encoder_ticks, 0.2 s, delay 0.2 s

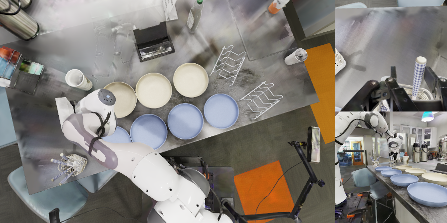R joints 23 39 27 -87 41 137 87, 480 639 155, -22 72 -65, 96 28 -2, 48. Camera 450 206 988, 10 -6 -99, 2 -100 6
2310,2490,2358,1064,2514,3612,3043,48

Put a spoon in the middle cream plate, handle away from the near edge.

2327,2510,2350,1085,2515,3637,3040,8
